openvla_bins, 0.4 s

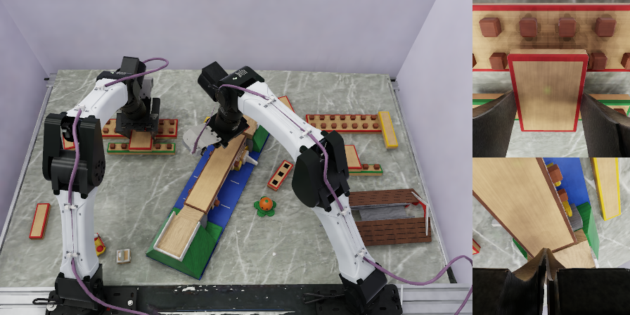R -15 -59 1036, -20 45 87, -67 -71 21, 0. L -271 -67 1126, -1 27 96, 100 1 1, 64. Camera 974, 3 -52 -85

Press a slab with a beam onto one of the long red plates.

128 128 128 128 128 128 0 128 129 131 128 128 128 68
